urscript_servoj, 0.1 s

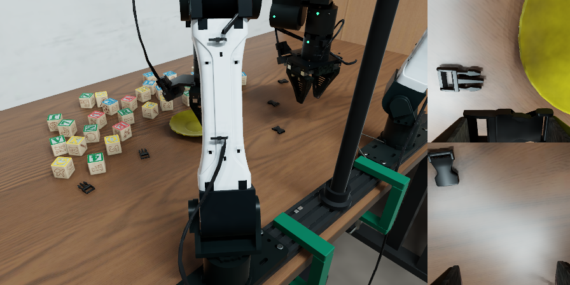R joints 23 75 50 -65 -1 33, 184 -172 99, -2 0 -100, -19 -98 0, 50. L joints -38 115 86 -64 -1 -80, 292 34 62, -5 4 -100, 69 -72 -6, 42. Camera -212 458 456, 62 -54 -56, -65 -76 0
servoj([0.3979, 1.3138, 0.8746, -1.1340, -0.0203, 0.5680]) # right
rq_move(119) # right
servoj([-0.6586, 2.0100, 1.5000, -1.1146, -0.0090, -1.4036]) # left
rq_move(141) # left

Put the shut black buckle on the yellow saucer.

servoj([-0.6101, 2.1259, 1.7193, -1.1634, -0.0156, -1.3563]) # left
rq_move(158) # left
